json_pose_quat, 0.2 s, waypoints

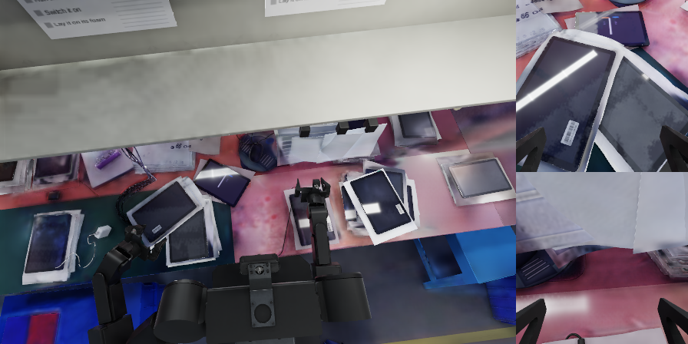R 443 -246 149, 94 -3 -35, -3 -100 -1, 99. L 256 392 223, 59 -44 -67, -59 -81 1, 99. Camera 65 -3 1262, 37 -2 -93, -8 -100 -1
{"right": {"position": [0.443, -0.246, 0.149], "rotation": [0.007, 0.820, -0.016, 0.572], "gripper": 0.099}, "left": {"position": [0.256, 0.392, 0.223], "rotation": [0.130, 0.870, -0.282, 0.384], "gripper": 0.099}}

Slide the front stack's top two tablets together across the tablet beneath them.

{"left": {"position": [0.256, 0.394, 0.223], "rotation": [0.132, 0.870, -0.276, 0.387]}}
